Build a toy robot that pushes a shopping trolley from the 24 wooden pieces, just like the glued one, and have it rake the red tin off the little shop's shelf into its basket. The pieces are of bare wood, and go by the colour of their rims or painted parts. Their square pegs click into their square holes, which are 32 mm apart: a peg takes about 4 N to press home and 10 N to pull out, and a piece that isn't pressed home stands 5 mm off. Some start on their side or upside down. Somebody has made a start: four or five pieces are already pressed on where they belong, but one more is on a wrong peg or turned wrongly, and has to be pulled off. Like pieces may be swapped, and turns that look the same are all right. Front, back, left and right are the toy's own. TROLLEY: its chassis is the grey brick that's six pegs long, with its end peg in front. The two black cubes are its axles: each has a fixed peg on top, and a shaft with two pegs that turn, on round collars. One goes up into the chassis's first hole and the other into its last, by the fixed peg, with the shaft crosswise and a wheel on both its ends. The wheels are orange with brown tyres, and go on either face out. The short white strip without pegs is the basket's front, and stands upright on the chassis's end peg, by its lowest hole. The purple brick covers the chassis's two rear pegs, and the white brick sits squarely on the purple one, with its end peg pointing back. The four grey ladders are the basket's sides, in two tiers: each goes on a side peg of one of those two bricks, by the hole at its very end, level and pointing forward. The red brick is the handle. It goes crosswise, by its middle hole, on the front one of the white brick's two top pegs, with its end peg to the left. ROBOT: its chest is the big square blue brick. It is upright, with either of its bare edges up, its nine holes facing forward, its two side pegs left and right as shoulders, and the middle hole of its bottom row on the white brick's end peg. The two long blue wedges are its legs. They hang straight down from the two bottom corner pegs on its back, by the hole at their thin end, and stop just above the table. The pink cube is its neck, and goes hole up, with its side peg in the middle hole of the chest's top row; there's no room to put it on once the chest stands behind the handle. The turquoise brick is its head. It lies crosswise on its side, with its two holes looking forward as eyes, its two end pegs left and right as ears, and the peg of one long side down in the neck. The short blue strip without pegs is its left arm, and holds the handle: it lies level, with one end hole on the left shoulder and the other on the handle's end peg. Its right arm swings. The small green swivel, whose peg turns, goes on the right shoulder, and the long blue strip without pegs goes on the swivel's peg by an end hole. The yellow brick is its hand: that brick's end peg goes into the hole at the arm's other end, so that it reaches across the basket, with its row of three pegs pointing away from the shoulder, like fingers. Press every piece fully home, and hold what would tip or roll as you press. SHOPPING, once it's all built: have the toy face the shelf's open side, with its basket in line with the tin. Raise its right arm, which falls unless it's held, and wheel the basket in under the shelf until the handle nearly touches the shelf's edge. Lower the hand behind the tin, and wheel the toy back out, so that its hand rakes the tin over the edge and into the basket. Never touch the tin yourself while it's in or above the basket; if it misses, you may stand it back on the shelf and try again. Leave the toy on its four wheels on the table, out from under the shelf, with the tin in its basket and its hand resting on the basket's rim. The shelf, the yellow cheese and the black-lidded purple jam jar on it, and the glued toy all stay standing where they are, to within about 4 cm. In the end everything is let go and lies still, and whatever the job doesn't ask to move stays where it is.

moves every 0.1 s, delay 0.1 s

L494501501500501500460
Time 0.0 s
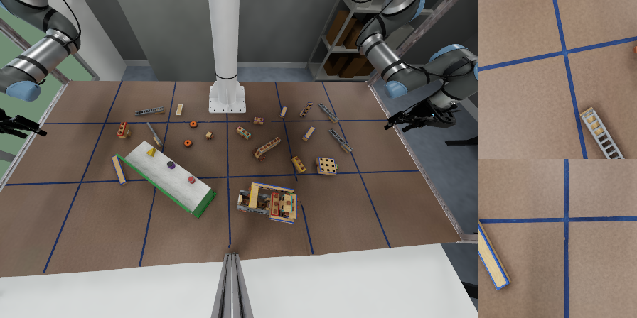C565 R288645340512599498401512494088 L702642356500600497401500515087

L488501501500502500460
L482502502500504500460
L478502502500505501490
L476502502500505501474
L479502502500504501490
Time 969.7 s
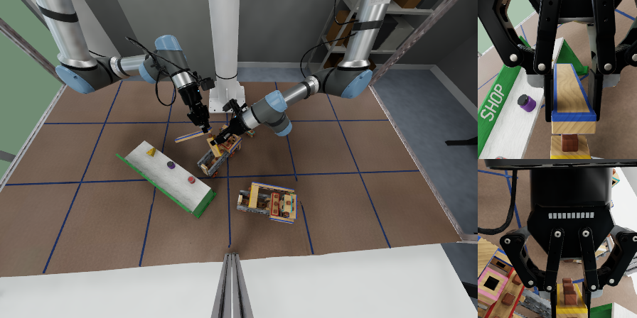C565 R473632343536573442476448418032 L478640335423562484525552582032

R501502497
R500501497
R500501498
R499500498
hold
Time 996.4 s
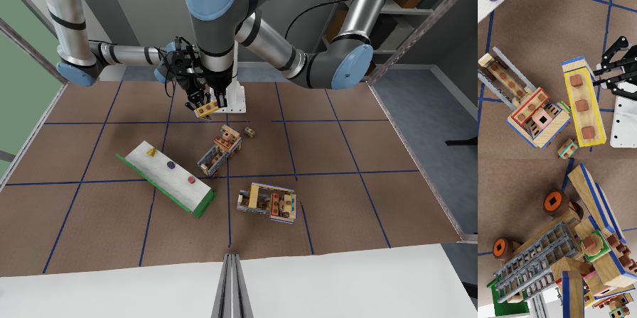C565 R468641369540553425591467525017 L491596346495597525485474596000

R499508498511507502490 L515515495495508510500
R499509498511507502490 L516516494495508510500
R499508498510507501490 L514515495495508510500
R499508499510507501490 L514515495495508510500
R500508499510507501490 L514516496495508509500
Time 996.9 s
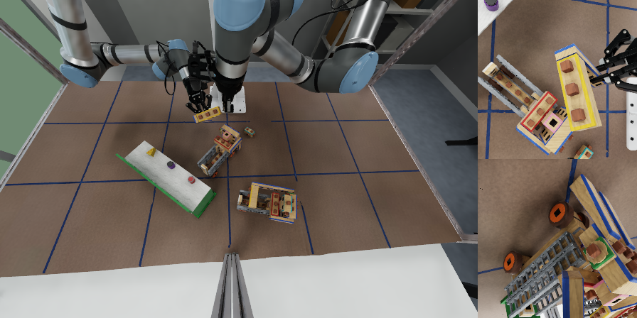C565 R468643369534561428593466516017 L494600345488597521495478597000

R500508499510507502490 L514517496495508509500
R500508499511507502490 L514518497495509509500
R499508499510507502490 L513518497495508509500
R499507499510507502490 L513519497495508509500
R499507499510507502490 L513519497495508509500
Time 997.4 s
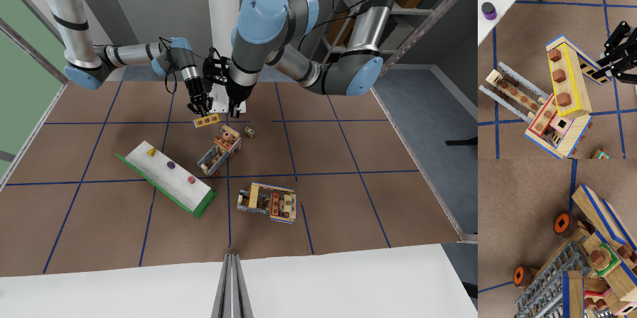C565 R468645368528568433594467505017 L498605343481597518505483598000

R499507499511507502490 L512520498495509509500
R499507498511507502490 L512520498495509509500
R499507498511507502490 L512521498495509510500
R499506499508506501490 L509516499496507508500
R500506499508506501490 L509516499496506507500
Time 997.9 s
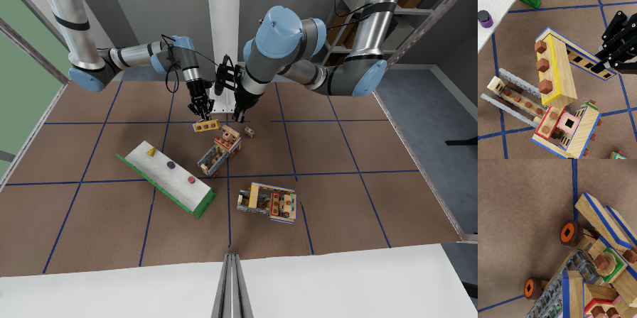C565 R468647368522576439595468495017 L502611343473595515515489598000

R500506499508506501490 L509517499496506507500
R500507499509506502490 L509518499495507507500
R499508499509506502490 L509520500495508508500
R499508499510506502490 L509521501495508508500
R499507499508505502490 L508519501495507507500
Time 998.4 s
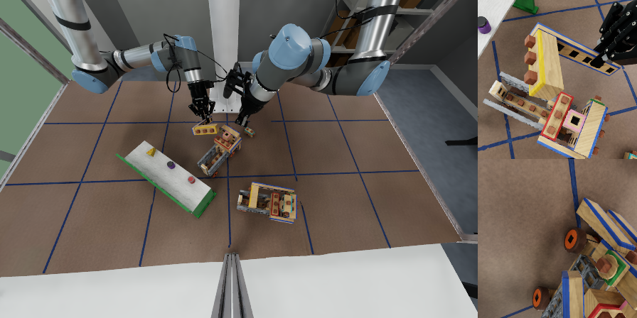C565 R468648368518581444594470487017 L505617342467594512522495597000

R499507499508506502490 L507519502495507507500
R499508499508506502490 L507520502495507507500
R499508499509506502490 L507521502495507507500
R499508499509506502490 L507522502495508508500
R499508499509506502490 L508523502495508508500
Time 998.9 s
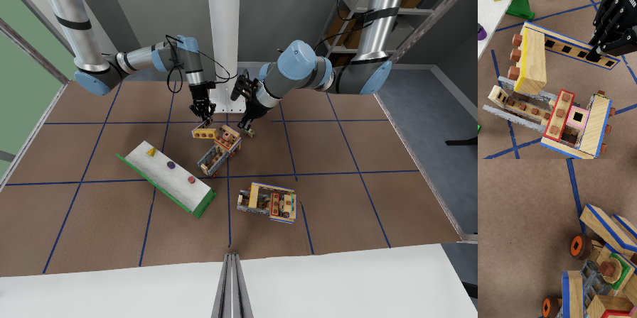C565 R468650367514586451594473479017 L507622342461592510529502596000

R499507499508506501490 L507522502496507507500
R499507499508506501490 L507523502496507507500
R499507499509506501490 L507523502496507506500
R499508499509506502490 L506524502495507507500
R499508499509506502490 L506524502495507507500
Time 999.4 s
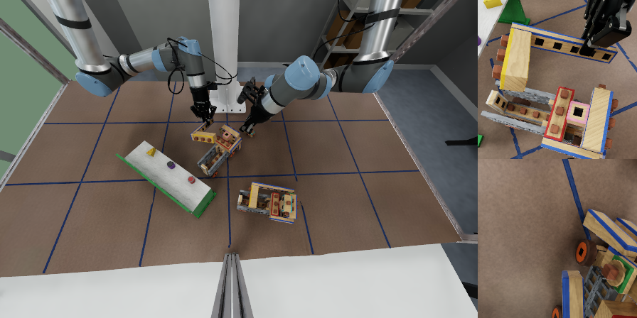C565 R468652367510590458592476471017 L509629342455589508536509593000

R499508499509506502490 L506525502495507507500
R500508499509506502490 L506524502495507506500
R500508499509506502490 L506524502495507506500
R500508499509506502490 L506525502495507506500
R499507499509506502490 L506525502495506506500
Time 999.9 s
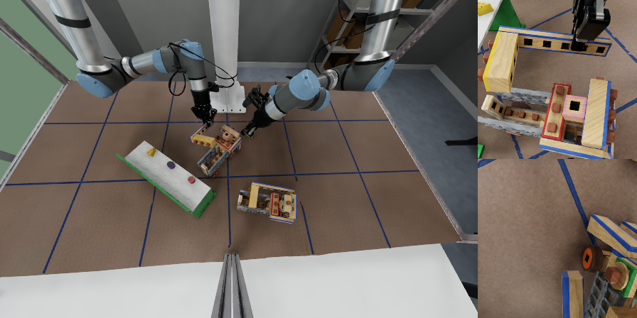C565 R468654367506594467591481462017 L511636343449586507542518589000

R499507499509506502490 L506525502495506506500
R499507499509506502490 L505525502495506506500
R499508499508506502490 L505525502495506506500
R499507499507505501490 L504521502496505505500
R499507499507505501490 L504521502496505505500
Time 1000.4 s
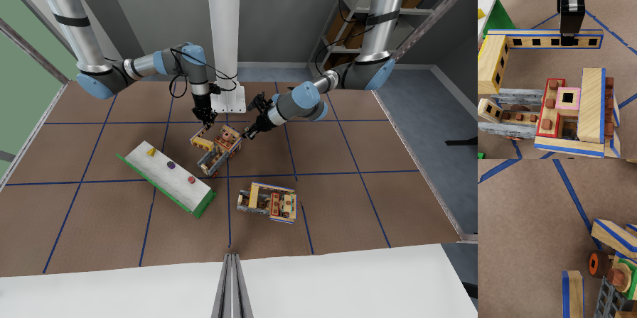C565 R468655367503596474589485456017 L512643343444583507546524585000

R499507499507505501490 L504522502496505505500
R499507499507505501490 L504523502496506505500
R500507499507505502490 L504524502495506505500
R500507499507505502490 L504523502495506505500
R500507499507504502490 L504522502496505505500
